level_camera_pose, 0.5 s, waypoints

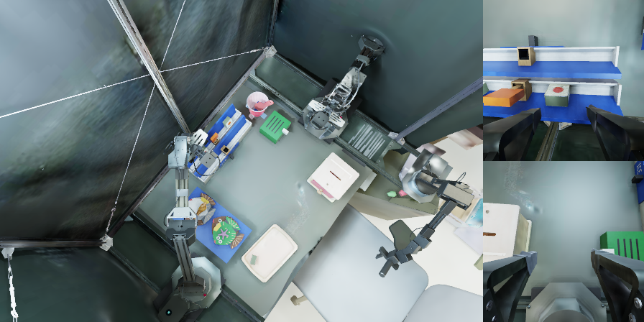R 284 1282 415, -34 82 -45, -78 1 62, 61. L -189 1347 353, 15 99 6, -62 14 -77, 56. Camera 1511, -1 97 22, 100 1 0
R571821354466582455422501562061 L453837338515599506438514423056

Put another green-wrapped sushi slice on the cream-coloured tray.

L456849341514599505439513422057
